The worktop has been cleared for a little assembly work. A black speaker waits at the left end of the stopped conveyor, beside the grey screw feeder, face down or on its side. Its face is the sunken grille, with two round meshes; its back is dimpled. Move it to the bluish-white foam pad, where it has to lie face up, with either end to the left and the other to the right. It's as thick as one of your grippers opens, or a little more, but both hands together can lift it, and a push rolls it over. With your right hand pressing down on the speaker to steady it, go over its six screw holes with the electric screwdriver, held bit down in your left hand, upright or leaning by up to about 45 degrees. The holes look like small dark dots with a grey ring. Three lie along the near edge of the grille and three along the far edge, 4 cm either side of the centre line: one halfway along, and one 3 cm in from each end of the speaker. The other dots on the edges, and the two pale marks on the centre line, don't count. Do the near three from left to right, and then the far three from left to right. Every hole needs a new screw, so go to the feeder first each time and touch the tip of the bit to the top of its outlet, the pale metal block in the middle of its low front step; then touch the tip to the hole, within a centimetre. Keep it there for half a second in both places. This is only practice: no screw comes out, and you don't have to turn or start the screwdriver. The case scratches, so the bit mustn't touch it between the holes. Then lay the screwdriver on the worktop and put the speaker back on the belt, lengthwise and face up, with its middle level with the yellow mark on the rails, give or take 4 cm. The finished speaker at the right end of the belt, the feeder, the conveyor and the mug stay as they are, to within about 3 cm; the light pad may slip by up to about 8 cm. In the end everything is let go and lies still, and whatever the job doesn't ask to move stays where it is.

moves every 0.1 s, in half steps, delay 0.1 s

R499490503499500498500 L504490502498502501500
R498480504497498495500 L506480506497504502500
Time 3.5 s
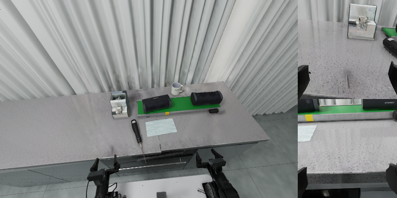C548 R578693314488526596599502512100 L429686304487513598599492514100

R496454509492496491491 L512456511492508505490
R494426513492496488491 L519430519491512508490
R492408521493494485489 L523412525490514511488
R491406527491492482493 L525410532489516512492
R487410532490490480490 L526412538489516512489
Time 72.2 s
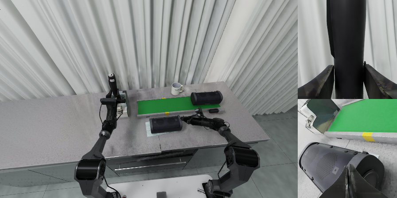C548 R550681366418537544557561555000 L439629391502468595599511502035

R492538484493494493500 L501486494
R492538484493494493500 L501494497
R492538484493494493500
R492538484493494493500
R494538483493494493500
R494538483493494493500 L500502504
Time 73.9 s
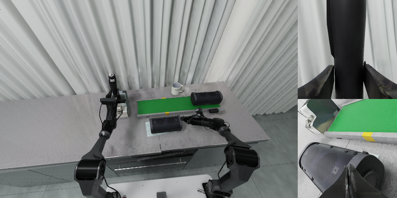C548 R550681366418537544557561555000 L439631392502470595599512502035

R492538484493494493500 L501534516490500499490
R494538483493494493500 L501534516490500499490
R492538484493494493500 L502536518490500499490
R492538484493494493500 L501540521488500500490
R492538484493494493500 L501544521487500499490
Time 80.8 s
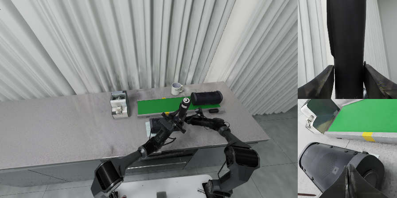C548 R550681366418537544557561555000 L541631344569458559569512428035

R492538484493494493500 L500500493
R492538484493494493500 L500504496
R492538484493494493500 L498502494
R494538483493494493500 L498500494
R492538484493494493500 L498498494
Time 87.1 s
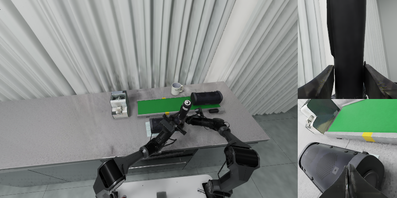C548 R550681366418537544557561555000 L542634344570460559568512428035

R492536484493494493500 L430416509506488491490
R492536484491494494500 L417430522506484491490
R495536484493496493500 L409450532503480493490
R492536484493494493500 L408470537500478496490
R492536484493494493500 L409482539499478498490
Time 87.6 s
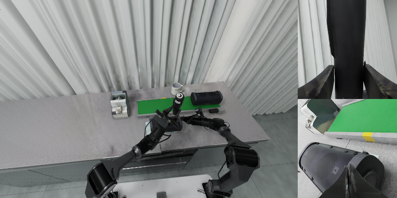C548 R550681366418537544557561555000 L531624347564457563574512433035

R495536484493496493500 L409484539499478498490
R495536484493494493500 L409484539499478498490
R494536483493494493500 L409482536498478497490
R492536484493496493500 L409480536498478497490
R492536484493494493500 L409482536498478497490
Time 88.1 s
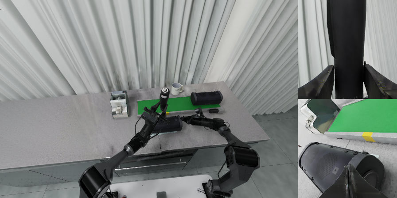C548 R550681366418537544557561555000 L512624356554460574583511445035

R495536484493494493500 L408482537501478497490
R494536483491494494500 L409484536499478498490
R492536484493494493500 L409486536499478498490
R495536484493496493500 L413486534499480498490
R494536483493496493500 L414486536499480498490
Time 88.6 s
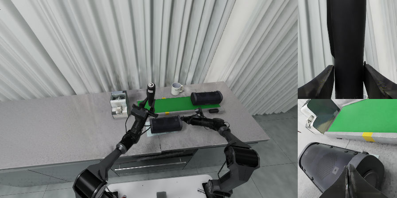C548 R550681366418537544557561555000 L497623364544461581590512457035

R495536484493494493500 L414486536499480498490
R492536484491494494500 L415486535501480497490
R492536484491496494500 L414482533501480497490
R492536484493494493500 L416480532502482499490
R495536484493494493500 L417478534502482499490
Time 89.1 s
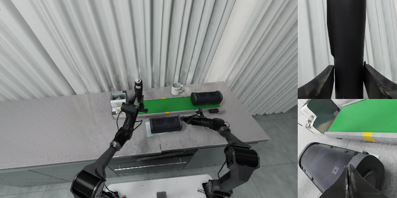C548 R550681366418537544557561555000 L478624373530465589595511472035

R495536484493494493500 L417476534503480498490
R492536484493494493500 L418478535503480498490
R493536485493496493500 L418482538502480499490
R495536484493496493500 L414484540500480500490
R495536484493494493500 L414484540500480500490
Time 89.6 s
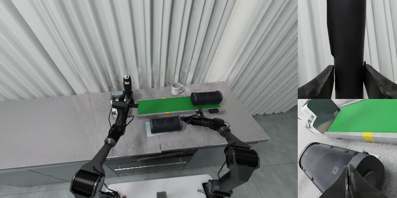C548 R550681366418537544557561555000 L461623380518466592598512485035

R492536484493494493500 L415484538502480499490
R492536484493496493500 L422484533503482498490
R495536484493494493500 L430484528503484498490
R495536484493494493500 L441482523503486498490
R492536484491496494500 L453486516505488497490
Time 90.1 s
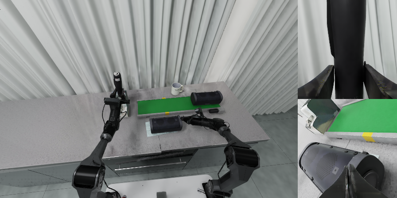C548 R550681366418537544557561555000 L447625387508469595599512496035

R492536484491496494500 L461488510506492498490
R492536484493494493500 L465488505508492497490
R495536484493494493500 L469484503508494497490
R494536483493494493500 L474478500511494498490
R494536483491494494500 L479474497512496497490
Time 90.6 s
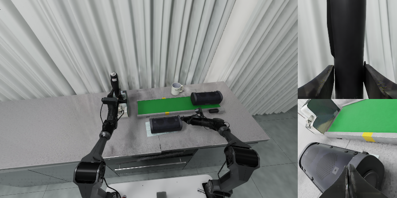C548 R550681366418537544557561555000 L442629390504471596599512500035

R492536484491494494500 L482476495513496499490
R493536485493496493500 L484478494512496497490
R495536484493496493500 L484480494511496498490
R494536483493494493500 L486480492511496498490
R495536484493494493500 L486480492510496496490
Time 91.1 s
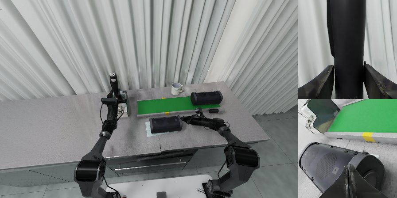C548 R550681366418537544557561555000 L441630391503470595599512501035

R493536485493494493500 L487478491508498497490
R492536484493494493500 L487476491508498497490
R494536483493496493500 L487476491508498497490
R494536483493494493500 L489476490509498499490
R495536484493494493500 L492476491509498499490
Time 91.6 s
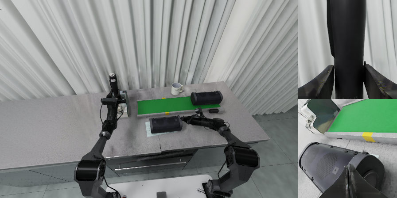C548 R550681366418537544557561555000 L440630391502469595599512502035

R493536485491494494500 L495480492508498497490
R492536484491496494500 L497484495
R494536483493496493500 L498490497
R495536484493494493500 L501492497
R493536485491494494500 L501492497
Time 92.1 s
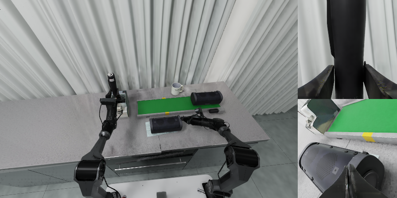C548 R550681366418537544557561555000 L439628390501467594599511503035

R493536485493496493500 L502494499
R495536484493496493500 L502496499
R495536484491494494500
R492536484493494493500
R492536484493494493500 L502502503499500503490
R495536484493494493500 L503506505
R495536484491494494500 L502512506497500502490
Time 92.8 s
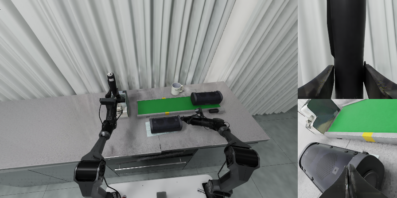C548 R550681366418537544557561555000 L439627390501466594599511503035

R492536484491494494500 L503518508
R492536484493496493500 L502522511494500502490
R495536484493496493500 L501528513492500503490
R495536484493494493500 L502532515492500503490
R495536484493494493500 L502536518489500502490
R495536484491494494500 L502538518489500502490
R492536484493494493500 L502538518489502502490
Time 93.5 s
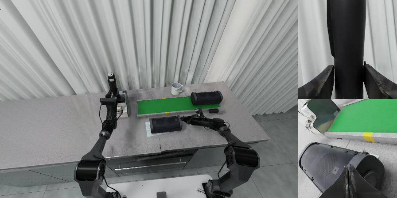C548 R550681366418537544557561555000 L439629391501467594599512503035

R492536484493494493500 L504538517488502500490
R495536484493494493500 L504538517488502500490
R495536484493494493500 L504540517488500500490
R493536485493496493500 L504540517488500500490
R493536485493496493500 L502540518488500500490
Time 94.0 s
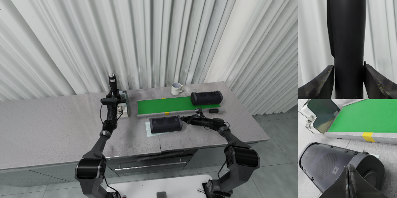C548 R550681366418536544557561555000 L439632392501469595599512503035

R494536483493494493500 L500540519487500501490
R494536483493494493500 L500546519487500501490
R495536484493494493500 L501550521487502501490
R493536485491494494500 L500500500500500500490
R492536484491494494500
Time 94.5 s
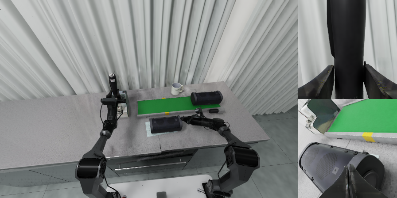C548 R550681366418536544557561555000 L439632393501469595599512503035

R494536483493496493500 L501506502
R495536484493496493500 L501506502
R493536485491494494500 L501506502
R492536484490494492500 L502508503
R495536484493496493500 L499506503
R495536484493496493500 L499506503
R493536485493494493500 L499506503
R495536484490494492500 L501506502
R495536484492494491500 L501506502
R493536485491496494500 L501506502
R493536485493494493500 L501506502
R494536483492494491500 L501506502
R495536484493494493500 L499504503
R493536485491496494500 L499504503
R495536484493496493500 L501504502
R495536484492494491500 L501504502
R493536485492494491500 L501504502
R493536485491496494500 L498504501
R492536484491496494500 L498504501
R495536484493494493500
R495536484493494493500
R492536484493494493500
R493536485493494493500
R495536484493494493500
R494536483493496493500 L501494494500500500490
R493536485493494493500 L501484490504500500490
R493536485492494491500 L505464482507502500490
R495536484492496491500 L512444474509504499490
R493536485491496494500 L533438474505510497490
R493536485491494494500 L554434473503514493490
R494536483492494491500 L579448483494522487490
R495536484493496493500 L591462490488524481490
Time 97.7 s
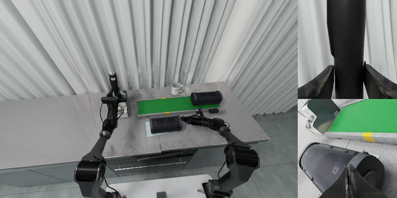C548 R550681366418536544557561555000 L443627391504470595599510499035

R493536485491496494500 L592476496482526476490
R493536485492494491500 L589482498480526472490
R495536484492494491500 L586484497480526472490
R494536483491496494500 L585482500480526472490
R493536485491496494500 L587484502480524472490
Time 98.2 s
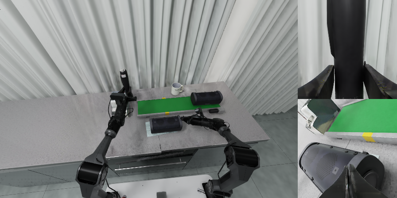C548 R550681366418536544557561555000 L462627392517482597598494482035

R493536485492494491500 L588486504480524472490
R494536483492494491500 L589490502480526472490
R495536484491496494500 L588488501480526472490
R493536485491496494500 L579494494486522478490
R495536484492494491500 L568498488493518485490
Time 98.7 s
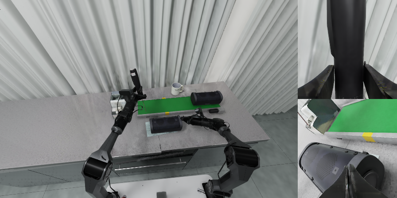C548 R550681366418536544557561555000 L482630394531497595590469470035

R495536484492494491500 L550492485502512492490
R493536485491496494500 L531494485506508494490
R493536485491496494500 L516494485508506497490
R494536483490494492500 L511494484510504496490
R495536484492494491500 L508492483511504498490
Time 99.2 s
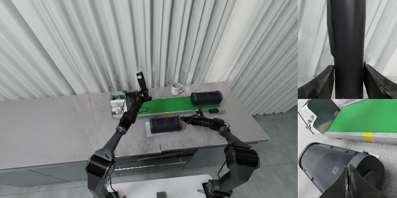C548 R550681366418536544557561555000 L488636393536499593587465466035

R493536485493496493500 L508488483511502498490
R493536485493494493500 L508480486511502498490
R495536484492494491500 L505478485511502498490
R495536484493494493500 L502478485511502498490
R493536485491496494500 L502482485511502498490
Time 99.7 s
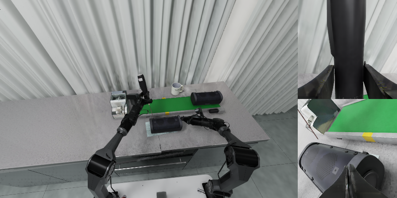C548 R550681366418536544557561555000 L489640393537499593587465466035

R493536485492494491500 L502478485511502498490
R495536484492494491500 L502470485511502498490
R495536484491496494500 L503464486511502498490
R493536485491496494500 L503462486512502497490
R495536484492494491500 L503462486512502497490
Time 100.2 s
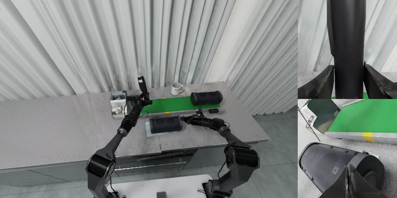C548 R550681366418536544557561555000 L489642392537499593587465466035

R495536484492494491500 L503462486511502498490
R493536485491496494500 L501468487508500497490
R493536485491496494500 L501474490506500498490
R494536483492494491500 L500480493
R495536484492494491500 L498490497
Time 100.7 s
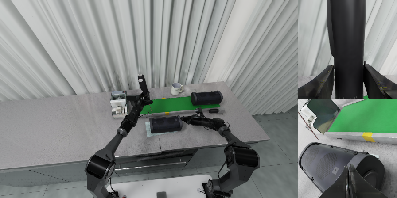C548 R550681366418536544557561555000 L490638391537495593586465463035

R493536485491496494500
R493536485491496494500
R495536484492494491500
R494536483492494491500
R493536485491496494500
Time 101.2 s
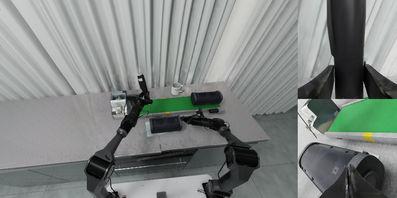C548 R550681366418536544557561555000 L490638390537494593586465463035

R495536484491496494500 L499504503
R495536484492494491500 L500506504
R495536484492494491500 L500510504496500500490
R492536484491496494500 L500514504493500500490
R493536485491496494500 L500520504491500501490
R495536484492494491500 L500522504490500499490
R495536484492494491500 L500524504489500498490
R495536484491496494500 L500524504487500499490
R495536484491496494500 L500526504487500499490
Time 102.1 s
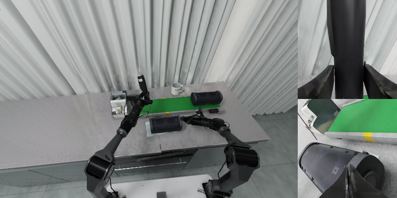C548 R550681366418536544557561555000 L490639391537497593587465464035

R495536484492494491500 L500528504487500499490
R495536484492494491500 L502526503487500499490
R495536484493496493500 L500526504486500497490
R495536484491496494500 L500500500500500500490
R493536485492494491500
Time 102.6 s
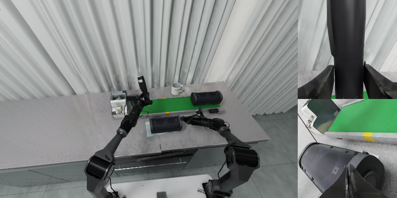C548 R550681366418536544557561555000 L489641391537500593587463466035

R494536483492494491500
R495536484493496493500
R495536484491496494500 L500504500
R495536484492494491500 L500506500497500499490
R495536484492494491500 L500506500
R495536484491496494500 L500506500
R495536484491496494500 L500506500
R495536484492494491500 L500506500
R495536484492494491500 L500506500
R493536485491496494500 L500506500
R495536484491496494500 L500506500
R495536484492494491500 L500504500
R495536484492494491500 L500494500503500501490
R495536484493496493500 L501486502507500500490
R495536484491496494500 L498462504510500501490
R495536484492494491500 L497438507513498501490
R494536483492494491500 L482420509513496501490
R495536484491496494500 L470418512510492505490
R495536484491496494500 L447438510511488510490
R495536484492494491500 L424456508512482516490
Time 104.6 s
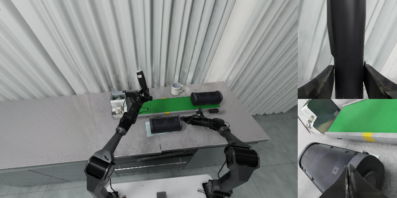C548 R550681366418536544557561555000 L488631392536496593587465465035

R495536484492494491500 L408470501517476520490
R495536484493496493500 L405478496523474525490
R495536484493496493500 L406482494526474526490
R495536484492494491500 L406482494529474527490
R495536484492494491500 L406482494529472527490
